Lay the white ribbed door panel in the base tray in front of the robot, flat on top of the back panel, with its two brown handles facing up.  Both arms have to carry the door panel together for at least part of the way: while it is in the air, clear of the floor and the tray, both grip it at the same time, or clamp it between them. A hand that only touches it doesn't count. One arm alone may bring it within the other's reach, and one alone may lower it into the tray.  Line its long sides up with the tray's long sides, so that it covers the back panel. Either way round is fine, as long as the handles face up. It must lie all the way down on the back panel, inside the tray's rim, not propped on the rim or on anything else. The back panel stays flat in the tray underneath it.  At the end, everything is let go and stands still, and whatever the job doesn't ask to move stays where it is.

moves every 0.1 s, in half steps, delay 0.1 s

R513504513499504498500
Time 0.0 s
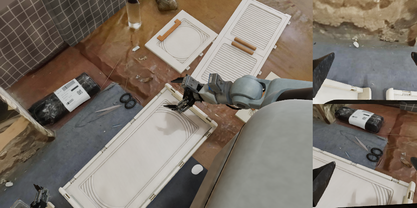C568 R507735355420556522527501596101e640651302 L390738263436558549561500579102e510696171

R524508524499508498500
R549518546498514497500
R563522560496518495500
R579528577497522492500
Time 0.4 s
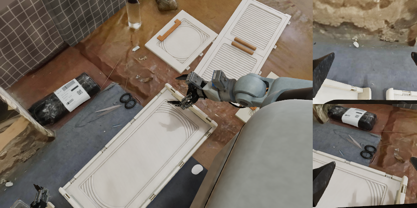C568 R515737363423558528535502594101e641650301 L390738263436558549561500579102e510696171

R587530584495524491500
R595534588495526491500
R594534589497526492500
R595538588494526492500
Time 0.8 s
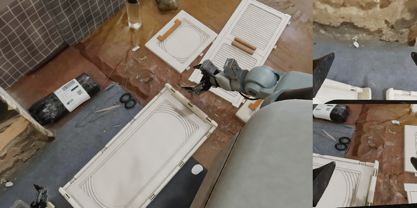C568 R532743380432562538551503586101e641649299 L390738263436558549561500579102e510696171

R594538589494526492500
R592536590497526492500
R591536589497526492500
R591536589495526491500
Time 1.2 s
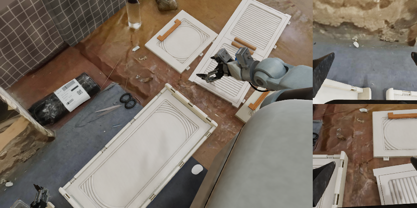C568 R550750397443567547566503575101e640652300 L390738263436558549561500579102e510696171

R592538590495526491500
R589538590497526492500
R591542589495526494500
R591544589495526494500
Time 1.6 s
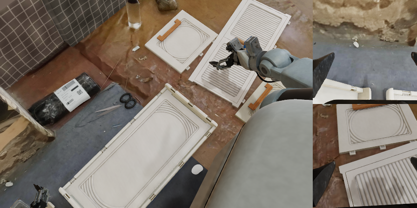C568 R567758414455572554578502562101e637656305 L390738263436558549561500579102e510696171

R592546588495526491500
R590550584495528491500
R589552583494528492500
R586560580495526494500
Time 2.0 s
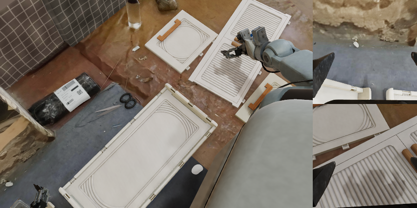C568 R585767431469576558588500547101e630662313 L390738263436558549561500579102e510696171

R586562580495526494500
R574562564495524494500
R562556553495520494500
R540544532496514495500
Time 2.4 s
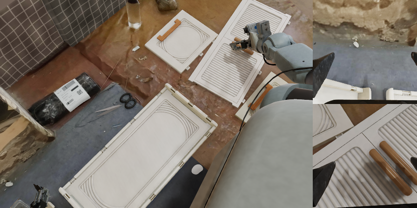C568 R598779445481578560594497533101e620668323 L390738263436558549561500579102e510696171

R529530520498510497500
R515516509
R505504503
hold
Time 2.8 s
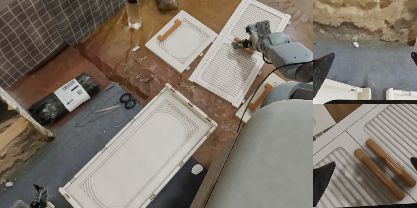C568 R602783447485579559596496529101e614671328 L390738263436558549561500579102e510696171

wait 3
R497510512502504499492
R493518523502508499492
R488528527501512502494
R491534527501514502500
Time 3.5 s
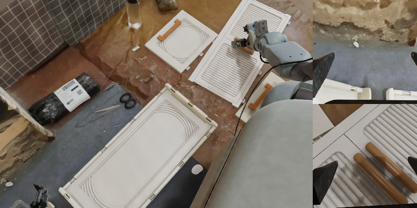C568 R601785451488578561597496525094e609673331 L390738263436558549561500579102e510696171

R495542522501514502500
R495546517501514502500
R499542506498512501500
R502534499498510501500
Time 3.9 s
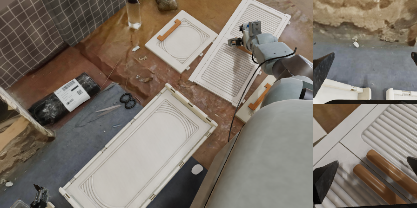C568 R599792455492578563599497516094e597676337 L390738263436558549561500579102e510696171

R503522498500506500500
R501518494
R496510485496494501500
R493506478494488499500
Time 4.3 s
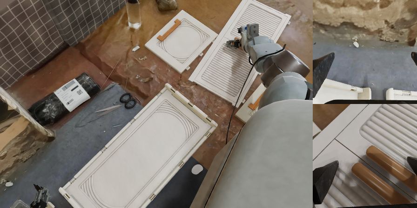C568 R599795455493578562599497515094e592676340 L390738263436558549561500579102e510696171

R492500471492478496500
R485500466490472497500
R485500461490470497500
R487502462491470495500
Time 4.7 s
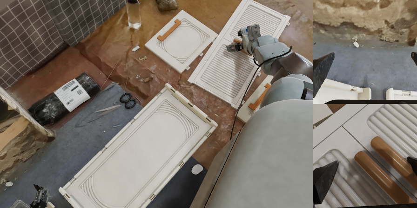C568 R597795449484581556595496532094e598675338 L390738263436558549561500579102e510696171

R489502460491470495500
R487502462491470495500
R490502462491470495500
R490502462492470493500
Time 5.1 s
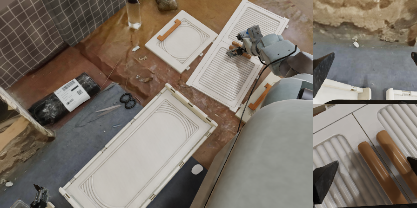C568 R595795442477585547586495551094e604672337 L390738263436558549561500579102e510696171

R493502462491470492500
R490502462491470492500
R491500463492470493500
R493500465492470493500
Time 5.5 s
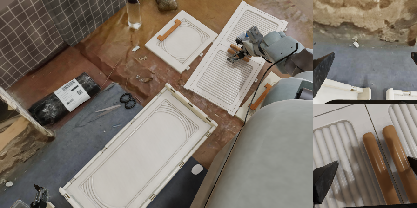C568 R593795434473589537573494568094e607669338 L390738263436558549561500579102e510696171

R494502467494470492500
R494502467495470491500
R495502471495474494500
R496500475495480494500
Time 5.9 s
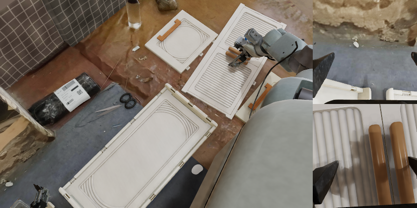C568 R592795428471592528557493582094e609666339 L390738263436558549561500579102e510696171

R503498495498490497500
R507498509
R511498517
R512496516
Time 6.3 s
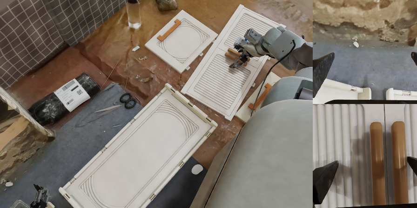C568 R593795429471592525553494584094e607666341 L390738263436558549561500579102e510696171

R513496513
R511496514
R511496514
R509498511
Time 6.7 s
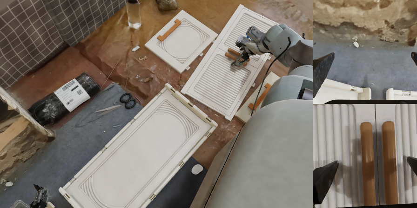C568 R594794431471592525553494584094e604667343 L390738263436558549561500579102e510696171

R507500505
hold
hold
hold
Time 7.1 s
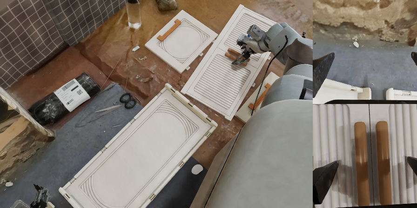C568 R595794432472592526554493584094e602667344 L390738263436558549561500579102e510696171

hold
R499500498500500500460 L500500500500500500461
R499500498500500500460 L500500500500500500461
R500500500500500500460 L500500500500500500469
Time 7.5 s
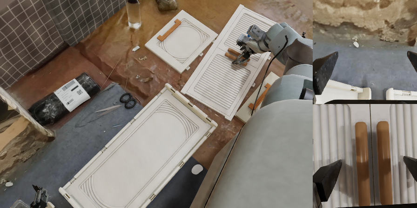C568 R595794431472592525553493584066e602667344 L390738263436558549561500579074e510696171

R500500503500500500460 L500500500500500500488
R498500501500500500460
R499500498500500500460
R499500498500500500460
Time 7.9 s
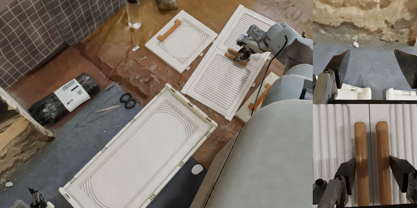C568 R595794432472592525553493584046e602667344 L390738263436558549561500579063e510696171

R500500500500500500460
R500488500 L518504506503502495500
R500478500 L536506513505504491500
R497456502 L563512522512506483500
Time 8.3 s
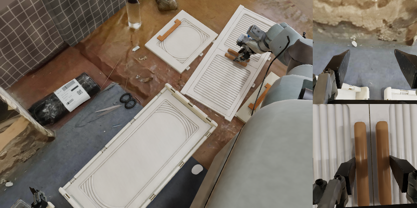C568 R596793430472593525554494584046e606664343 L393739264438560551562496579063e511696169

R491440507 L580514531515508478500e514488466
R486426501 L604518538519510472500e512484457
R479420496501500502490 L615520542519514469500
R473420488501502502490 L624524547521514468500
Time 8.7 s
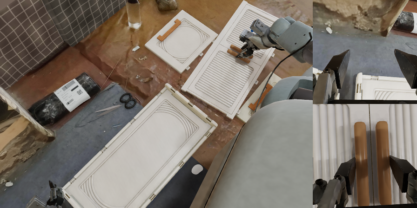C568 R596781430473593525555494583046e619655339 L412742272454562564564474572063e515694165

R466422483501502502490 L620522545521512468500
R460428473501502502490 L624522550522512467500e508486468
R455430469501504502490 L619522551522512467500e493484462
R447438463501504502490 L618528546518514468500
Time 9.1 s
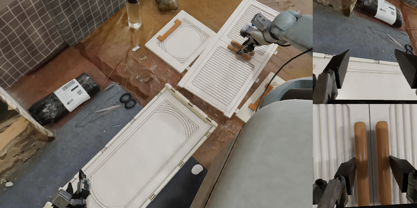C568 R591768425475593527559493581046e630643334 L435746282474559577561448560063e519692161

R441446458502504503490 L622528551520514467500
R439456452501506504490 L619524554521512465500e495496491
R437462450500506503490 L619526554521512465500e483498491
R435468450501504502490e516478482 L618528555521514468500
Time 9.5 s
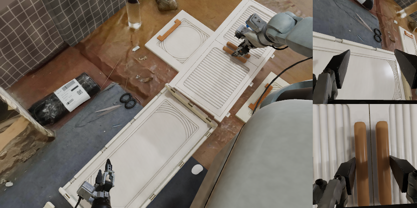C568 R582760415476593528563493577046e636639328 L459750293494549587550426545063e519692160

R432472449502504503490e514476489 L617526560521514468500
R435480444501504502490 L612524564520512467500e476512524
R437486443501504502490 L609522567521512465500e466514527
R441488452500504503490e503490500 L609526567521514468500
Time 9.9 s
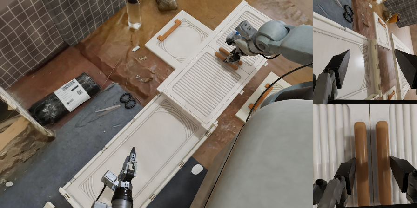C568 R572757405478593530566492574046e639636325 L481753306512533593534410528063e516694165

R445490459e500478516 L607526571520514467500
R465492475503500500490 L602522577520514467500e470524575
R477496480 L597522581520514467500e460522588
R485496491e494470528 L592524588519514469500
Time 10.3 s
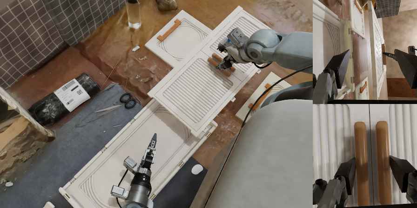C568 R565756399477593530568493573046e639634326 L502756322527513596514401510063e512698180

R489496499e491458540 L589524593518514468500
R497496502 L566522583509508480500
L546524571499502493500e470498585
R497496502e490474526 L529516549e456494550
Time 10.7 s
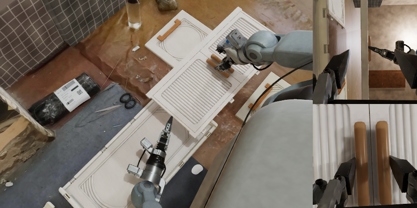C568 R564756398477593530568493573046e638630330 L515758340531500595498400500063e507700200

R495496504e488466533 L525510534
R497496502 L514508514
L507504505e483498511
R497498502 Le488498504
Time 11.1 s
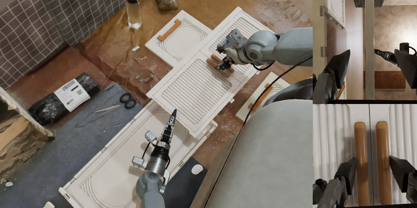C568 R565756398477593530568493573046e637626333 L518759345533500595499400501063e502699205

R494496502 L502504499
R494496502 L499504498
R494496505
R494496505
R494496505
R495496504
R494496505
R495496504
R495496504
R495496504
R495496504
R495490504 L500500500500500500460
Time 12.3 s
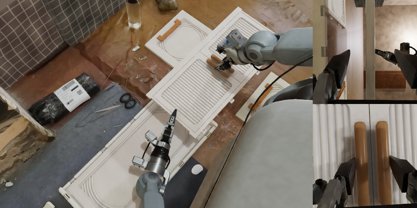C568 R564756398477593530568493573046e637626333 L518759345533501594499400501063e501699205

R497486502 L500500500500500500460
R498490501 L500500500500500500460
Re497486510 L500500500500500500467
Re496488511 L500500500500500500478
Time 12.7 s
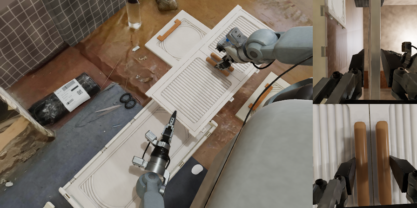C568 R564754399477592530568493573046e637625333 L518759345533501594499400501010e501699205

L500500500500500500491
L502502499500500500492
L500502500500500500492
R491500489 L491502489
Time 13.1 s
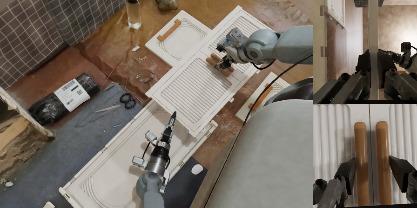C568 R564754398477592530568493573046e636624334 L518759345533500594499400500009e500699205

R481498479 L482500481
R465498462 L465500462e466498463
R455498449e489494519 L455500449e460496453
R441498435e484494525 L442498436
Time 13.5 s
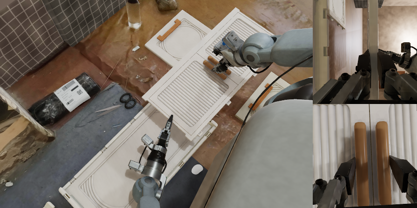C568 R558754392477592531568493573046e636625335 L512759338533500594499400500009e496699199

R434496430 L437496430
R430494425 L433496425
R429494426 L432496427
R429494426e470520534 L432496427
